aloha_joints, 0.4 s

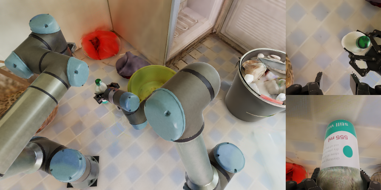R joints 132 -58 124 -210 -88 -1, 398 236 100, 58 57 -58, -70 71 0, 67. L joints 67 -115 118 -93 -90 166, 341 307 265, 1 0 -100, -16 -99 0, 49. Camera -120 28 918, 50 -2 -86, -4 -100 0
[1.163, -2.001, 2.051, -1.626, -1.569, 2.902, 0.56, 2.304, -1.020, 2.156, -3.662, -1.543, -0.024, 0.76]

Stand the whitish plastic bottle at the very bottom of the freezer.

[1.185, -2.022, 2.040, -1.596, -1.569, 2.922, 0.56, 2.295, -1.054, 2.167, -3.640, -1.536, -0.029, 0.31]
